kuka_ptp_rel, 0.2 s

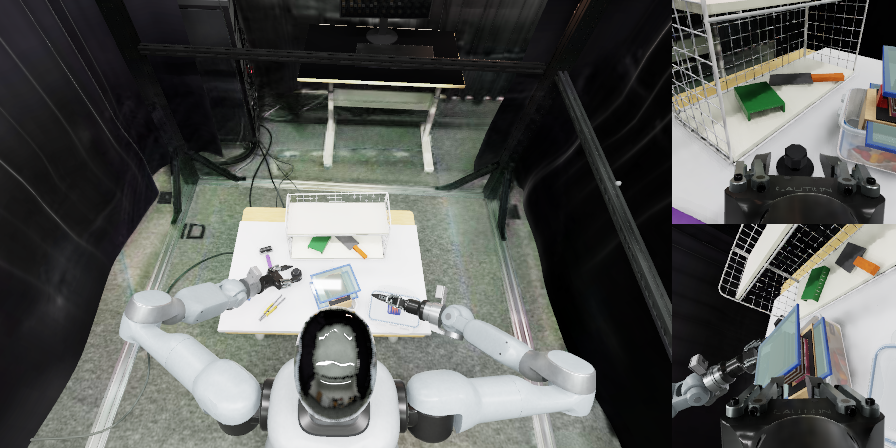R joints -10 12 -60 105 117 -14 -26, 413 -143 156, 42 83 -38, 19 -49 -85, 25. L joints -18 -36 96 -84 -77 -19 10, 555 160 53, 55 -66 -50, -77 -64 0, 56. Camera -140 5 1406, 57 0 -82, 1 -100 1

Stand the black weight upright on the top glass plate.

R: GRIP(24.8)
L: PTP_REL {A1 0.17, A2 -0.40, A3 -0.02, A4 0.39, A5 0.01, A6 -0.13, A7 0.03}
L: GRIP(15.7)
